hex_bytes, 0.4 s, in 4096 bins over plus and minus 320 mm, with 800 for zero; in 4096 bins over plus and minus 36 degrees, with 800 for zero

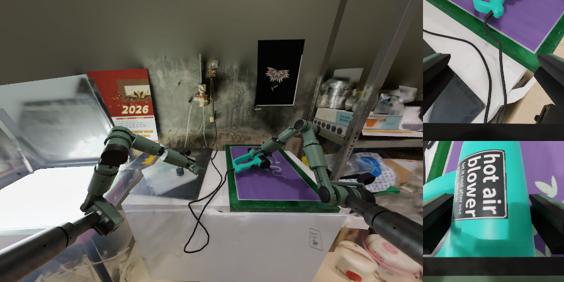R 299 438 778, -36 79 50, 93 29 21, 67. L -59 345 519, 63 63 45, 58 0 -82, 74. Base. Camera 555, 0 39 92, 100 0 0

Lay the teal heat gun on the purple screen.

88DAE572079E8848B3A5B8008008008008008000068008007EA
